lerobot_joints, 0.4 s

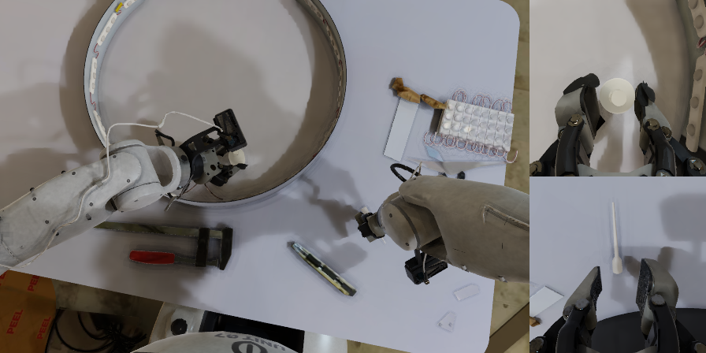R joints 34 -64 -67 -113 -149 -17 -28, 328 -198 47, 2 2 -100, -65 76 0, 36. L joints 59 -43 -34 -104 46 -8 -33, 403 98 44, 41 -57 -71, -81 -58 1, 33. Camera 220 3 897, 18 3 -98, 19 -98 0
{"right_j1.pos": 33.9, "right_j2.pos": -63.8, "right_j3.pos": -66.8, "right_j4.pos": -112.5, "right_j5.pos": -148.9, "right_j6.pos": -16.9, "right_j7.pos": -27.5, "right_grip.pos": 30, "left_j1.pos": 58.8, "left_j2.pos": -42.7, "left_j3.pos": -34.4, "left_j4.pos": -103.6, "left_j5.pos": 45.5, "left_j6.pos": -8.1, "left_j7.pos": -33.1, "left_grip.pos": 28}

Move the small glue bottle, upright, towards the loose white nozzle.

{"right_j1.pos": 33.8, "right_j2.pos": -63.5, "right_j3.pos": -66.9, "right_j4.pos": -112.4, "right_j5.pos": -148.8, "right_j6.pos": -17.0, "right_j7.pos": -27.2, "right_grip.pos": 30, "left_j1.pos": 57.2, "left_j2.pos": -40.4, "left_j3.pos": -36.6, "left_j4.pos": -110.7, "left_j5.pos": 41.9, "left_j6.pos": -5.4, "left_j7.pos": -38.9, "left_grip.pos": 0}
